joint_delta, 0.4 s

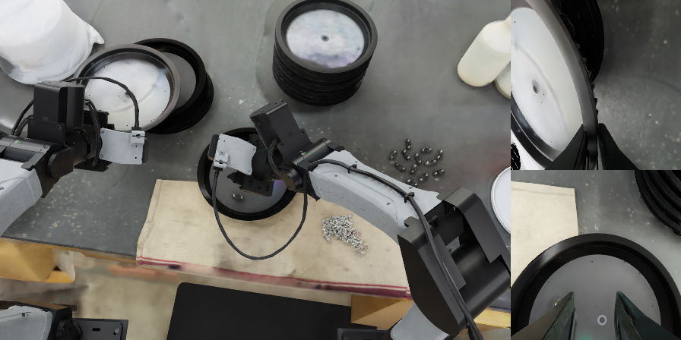R joints 37 101 64 -16 -18 -43, 318 10 91, 25 59 -77, 97 -13 22, 32. L joints -9 77 52 -26 -1 87, 358 246 143, 63 -9 -77, -77 6 -63, 10. Camera -33 -28 840, 42 0 -91, 4 -100 2

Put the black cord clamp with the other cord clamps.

R479455406533451573499 L480604611489498487490
